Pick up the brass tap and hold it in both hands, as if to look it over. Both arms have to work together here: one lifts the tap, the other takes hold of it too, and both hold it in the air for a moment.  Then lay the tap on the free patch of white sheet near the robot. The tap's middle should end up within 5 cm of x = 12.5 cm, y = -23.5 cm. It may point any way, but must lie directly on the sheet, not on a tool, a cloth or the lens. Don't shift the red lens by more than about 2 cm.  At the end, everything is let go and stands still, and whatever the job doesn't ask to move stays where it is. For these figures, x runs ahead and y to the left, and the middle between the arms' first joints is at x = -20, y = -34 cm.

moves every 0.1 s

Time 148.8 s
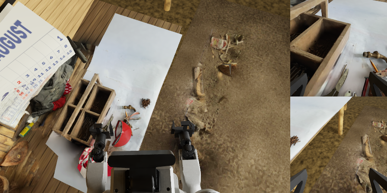C565 R556805348495540592600499506090e558791190 L439804346499537593600495503089e447791187

R494501503499497499500 L503499501500504500500
R485500507498493498500 L506496504500508500500
R476501513496487496500 L509494506501514501495
R469500519496483494500 L510493508501518502495
R465500523495480493495 L513491510501522502492
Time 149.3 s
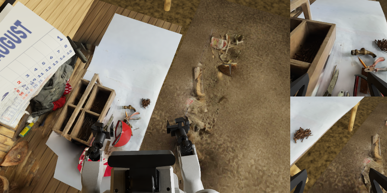C565 R548807351484546587598496520090e565793195 L443803347516536592599494485085e438791188

R462501525494478492495 L514490511501525502495
R460501527494476491495 L515490512501526503493
R462499528494477491500 L514491512501527503500
R463500528494477491500 L516490513501527503493
R459501528493475490500e539495577 L517491513501528502495
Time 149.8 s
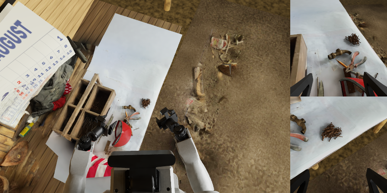C565 R528810360460559570583491555082e583796220 L452800351554537576582495444073e411790201

R456502529492473490495e537491585 L516491513502527502493
R454503532492471489495e533485595 L513491514502525503495
R450504534491469488495e529479605 L514492514502526503493
R446506537490466487500e522473616 L514493514502524502495
R458504531491473488500e517476596 L507493512502515501500
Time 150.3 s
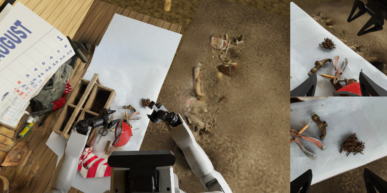C565 R510812368446569549560491579075e591793248 L462798356583538542546497411061e392786227

R455506534490470487500e510469606 L508493512502517501495
R450508537489466486500e501463615 L512496507501519501500
R460506533491472488500e499467597 L511499508500517502500
R459509533491471487500e492464598 L507492514502515501500
R458511534491469487500e484461598 L507493513502517501500
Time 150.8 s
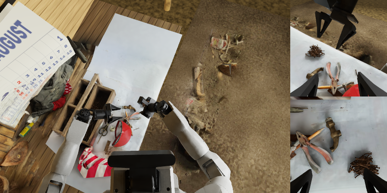C565 R497815373443577528537494593075e590787271 L467797358591538515518498402057e389783244

R462514533491471487495e479462591 L510496511501516501495
R466515531492472488495e474463583 L508495510502513501495
R471514526493476489500e474468570 L506495508502510501500
R477513522494480491500e476473556 L504497506501507501500
R486508518497486493500e482480540 L503498504501504500500
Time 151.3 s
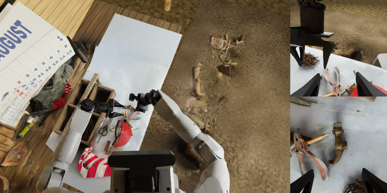C565 R487822380447585505510500599069e584779291 L471796361592539499499499400052e390781257

R494503513499492496500e489487523 L502500502501503500500
R499499507
hold
hold
R500501498
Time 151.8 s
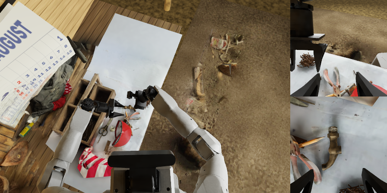C565 R485821383448585503506500600069e581776297 L471796361592539497497499400052e391781258

R501501498
hold
hold
hold
hold
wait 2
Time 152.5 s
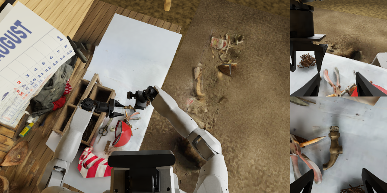C565 R485822383448586503506500600069e581776297 L471796361592539497497499400052e391781258

hold
hold
hold
R494508499500500500492
R488515498500500500492
R481526498500499500484
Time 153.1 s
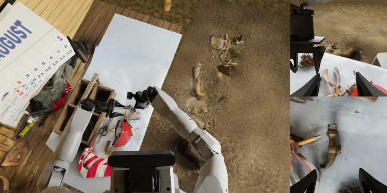C565 R484825383449586503506499600058e579776297 L471796361592539497497499400052e391781258

R473533495499498501489
R475530495499499501495
R480522497
R488513499
R493507501
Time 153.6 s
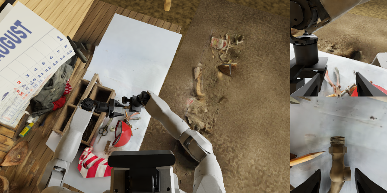C565 R476837381449586502504500600049e571779296 L471796361592539497497499400052e391781258

R496503501500500500460
R498501500500500500460
R497499500500500500466
R497499500500500501473
R498498501500500501473
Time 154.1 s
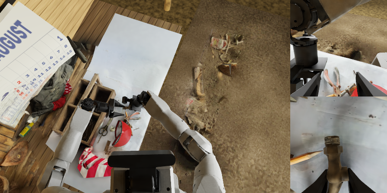C565 R476838382449586502504500600029e571779296 L471796361592539497497499400052e391781258

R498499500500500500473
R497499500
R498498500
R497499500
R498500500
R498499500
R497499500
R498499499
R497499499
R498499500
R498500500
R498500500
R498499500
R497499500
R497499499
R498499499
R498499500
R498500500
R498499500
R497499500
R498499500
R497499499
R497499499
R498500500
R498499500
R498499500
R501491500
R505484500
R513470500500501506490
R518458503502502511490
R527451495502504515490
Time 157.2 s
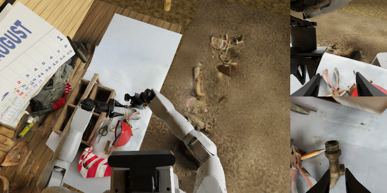C565 R478827382443582502505500600022e575779294 L471796361592539497497499400052e391781258

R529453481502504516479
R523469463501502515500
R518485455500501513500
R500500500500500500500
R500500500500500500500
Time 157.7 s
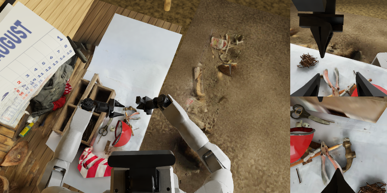C565 R489813371427569506509501600000e591783279 L471796361592539497497499400052e391781258

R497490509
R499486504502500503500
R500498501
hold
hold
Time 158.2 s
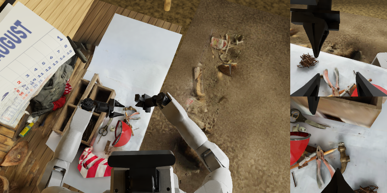C565 R488809373426567508509498600000e590783281 L471796361592539497497499400052e391781258

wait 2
R499504502500499497540
R499507503499498495540
R497511508499497491540
R497513514500496488539
R496513518500495487526
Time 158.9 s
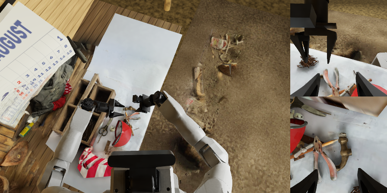C565 R488817375436577502503500600062e588780287 L471796361592539497497499400052e391781258

R492511516500495488511
R492509514500496489500
R494507512500496491500
R496504510500497494500
R497502509501498496500
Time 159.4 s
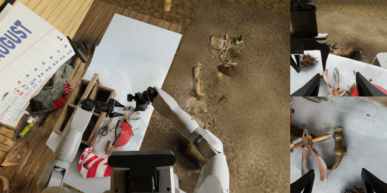C565 R485822379449586497496501600068e582775297 L471796361592539497497499400052e391781258

R497501505501499497500
R497500503
R497499501
R498499501
R499499501
R499498501
R499499501
R499499501
R499498501
R499499501
R499498501
R499498501
R499499501
R499499501
R499499501
R498498501
R498498501
R499498501
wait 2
R494506500500500499488
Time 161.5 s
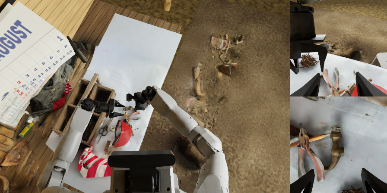C565 R485823381451587498495500600065e580774299 L471796361592539497497499400052e391781258

R488513501500500500488
R481524499500499500486
R477530498500499500493
R482528497
R486523496
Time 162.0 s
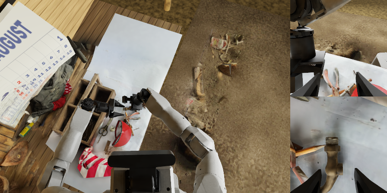C565 R478832381452588498495500600048e573776300 L471796361592539497497499400052e391781258

R493516498
R497510499
R499505499499500500460
R499503498500500500460
R499502499500500501468
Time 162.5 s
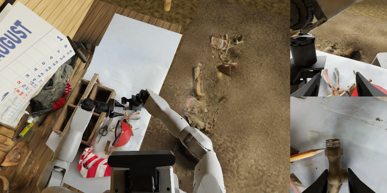C565 R476836381452588497495500600028e570777299 L471796361592539497497499400052e391781258

R499501499500500501473
R499502498500500500473
R499502498500500500473
R499501498
R499501498
R499502498
R500502499
R500502498
R499502498
R500503498
R499502498
R499502498
R499502499
R499502498
R499502498
R499502498
R499502498
R499502498
R499502499
R499502499
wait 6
R501498501
R501495503
R504487505
R507480507
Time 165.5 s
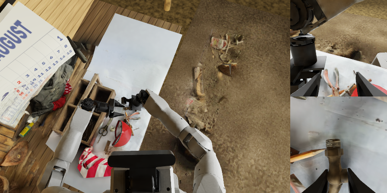C565 R476836381452588497495501600028e571777299 L471796361592539497497499400052e391781258

R514471507500501503490
R518461508502502506490
R524456504502505510490
R526458494501506513490
R524467477500506515490
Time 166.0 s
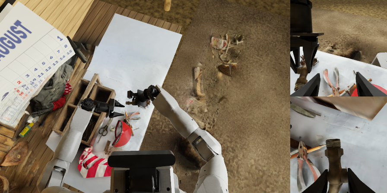C565 R483816382438578502502498600028e582777294 L471796361592539497497499400052e391781258

R522476467500505514490
R516483461500504513490
R512487463500504512490
R510490470500503509490
R507491475500502508490
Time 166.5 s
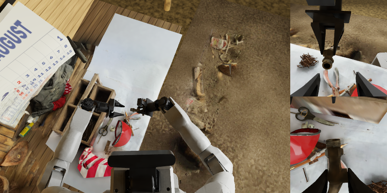C565 R491810365424565507510501600028e594784274 L471796361592539497497499400052e391781258

R505490483501502506490
R505491489501502505490
R503493492501500503490
R504495497
R503495500
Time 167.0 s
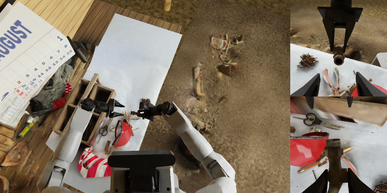C565 R491808360421560508511502599028e596786267 L471796361592539497497499400052e391781258

R502493502
R501494502
R502494503
R502494503
R502495503
R502494503
R502495502
R502495503e499501499
R502494503
R502494503
R500496500
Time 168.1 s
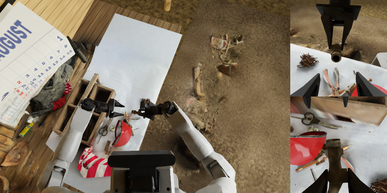C565 R492808361421560509512500599028e596786267 L471796361592539497497499400052e391781258

R499496500
R499495501
R499496501
R500497501
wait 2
L508503500500499500500
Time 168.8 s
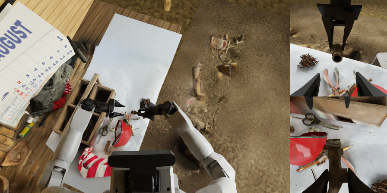C565 R492807361421560509511500599028e596786267 L471796361592539497497499400052e391782258

L516506499500498500500
L527510498499497500500
L534512497
L531511497
L524508498500499499500
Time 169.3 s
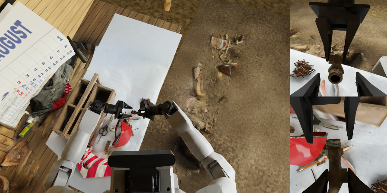C565 R492807361421560509511500599028e596786267 L484801360592539498499499400052e397785258

L513504501
L506503501
L502503500499499501460
L500502501499499501460
L500501500500500500463
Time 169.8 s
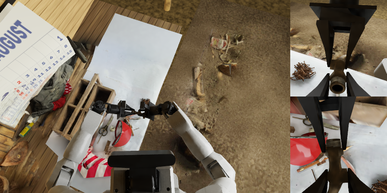C565 R492807361421560509511500599028e596786267 L486802361592539500500499400024e399786259

L500501500500500500477
L500501500500500500477
L500501500500500500477
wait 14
L500501500500500500527
L500500500500500500527
L500500500500500500523
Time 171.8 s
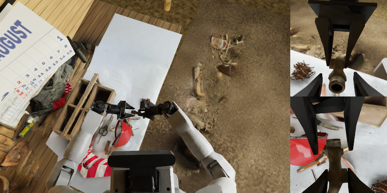C565 R492807361420560509511500599028e596786267 L486802361592539500500499400045e399786259

L500498500500500500505
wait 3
R500501499 L490494501
R499501497 L479490501
R498503489500499498490 L465485502
R496505481500498496490 L456482502
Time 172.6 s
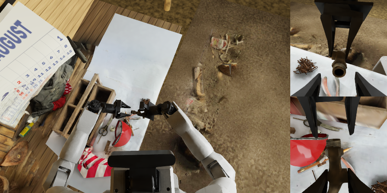C565 R491806360421561509511499599028e597786267 L478799361592539500500499400049e395784258

R493508469499495493490 L461484501
R492512459499494490490 L470488500
R492511452500493489490 L481492499
R491510448500492488490 L490494498
R491511447499492488490 L495497498
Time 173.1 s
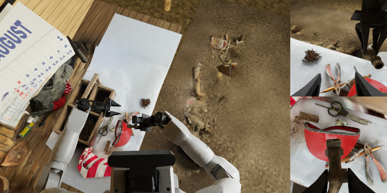C565 R486810337432574500499499600028e601785264 L466794361592540500501499400049e388780256

R491511448500492488490 L498498499
R490510450500492488490
R490509452501492488490 L500498499
R487519461501493489490 L500498499
R484529467501493490490e485508500
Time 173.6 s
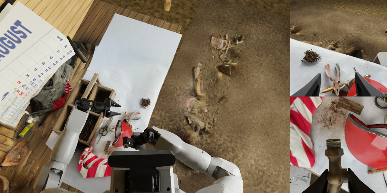C565 R481817313448585492485500599028e603783265 L466794361592540500501499400049e388780256

R484533482500497494490e480513492
R481534491
R486531495
R490528497
R493522498
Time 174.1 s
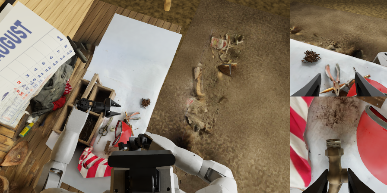C565 R476833309453588491482501598028e595788261 L466794361592540500501499400049e388780256

R492516498e487509488
R494510498e488508487
R495508496
R497505494
R499504497
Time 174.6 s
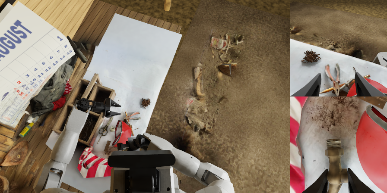C565 R474836309453588492482500598028e592791258 L466794361592540500500499400049e388780256

R500503498
R500503498
R500503498
R500503498
R499502497
R499501497
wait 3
R500501500500500500514
R500501500500500500514
R500500500500500500513
hold
hold
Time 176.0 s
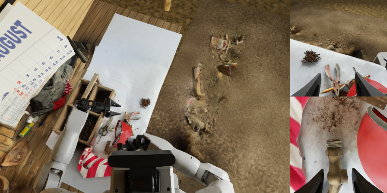C565 R473836309453588492482500598041e592791258 L466794361592540500500499400049e388780256

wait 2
R505492500
R510485499
R518471499
R526462501
R525464502e519492497
